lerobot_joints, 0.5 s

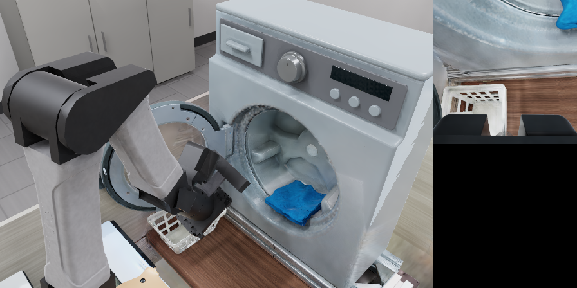R joints 16 100 28 20 0 20, 304 101 58, 60 17 -78, -1 -98 -22, 5. Camera -41 -324 688, 54 59 -60, 74 -67 0
{"j1.pos": 15.5, "j2.pos": 99.8, "j3.pos": 28.3, "j4.pos": 20.2, "j5.pos": -0.3, "j6.pos": 20.2, "grip.pos": 7}

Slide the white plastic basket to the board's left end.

{"j1.pos": 15.7, "j2.pos": 99.7, "j3.pos": 28.4, "j4.pos": 20.1, "j5.pos": -0.1, "j6.pos": 20.4, "grip.pos": 43}
